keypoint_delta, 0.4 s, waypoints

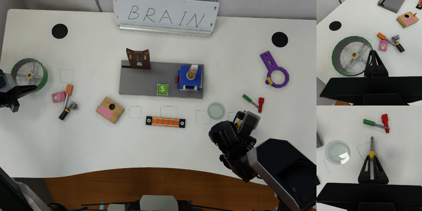R 266 922 85, 31 77 55, 88 -2 -47, 13. L -413 890 209, 71 58 40, 49 -1 -87, 3. Camera 951, 0 99 17, 100 0 0

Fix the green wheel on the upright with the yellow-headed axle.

R499483501510497500486499512 L500501500499499504503499497
